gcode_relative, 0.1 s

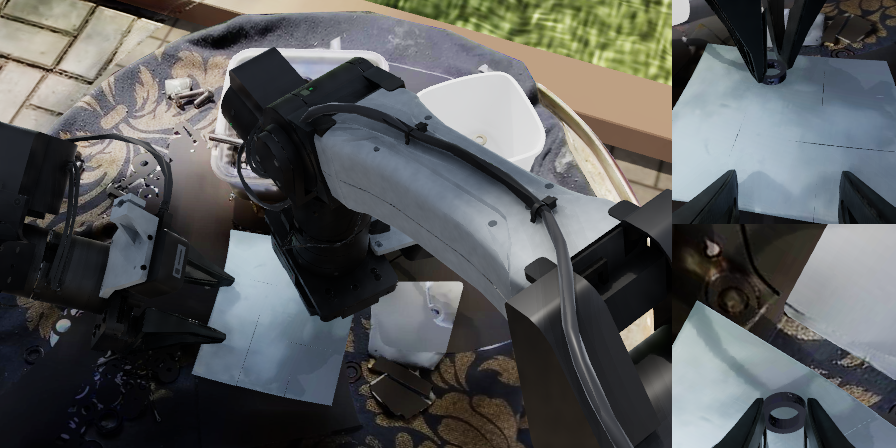R 344 -11 21, 0 5 -100, -85 -53 -2, 21. L 331 84 17, 2 -90 -44, -100 0 -5, 49. Camera 14 -54 699, 51 5 -86, 8 -100 -1

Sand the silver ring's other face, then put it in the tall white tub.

T1 G91 G1 X-4.7 Y4.2 Z0.2 A-0.4 B-0.2 C0.9 S15.2
T2 G91 G1 X0.0 Y0.0 Z0.0 A0.0 B0.0 C0.0 S49.9
